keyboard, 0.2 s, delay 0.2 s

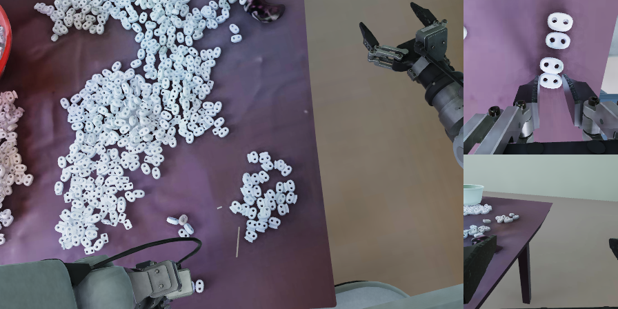R 271 809 484, -39 24 89, 92 -1 40, 100. L -114 950 15, 16 99 5, 27 0 -96, 21. Camera 965, 0 96 27, 100 0 0

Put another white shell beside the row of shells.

L> d1 f1 x2
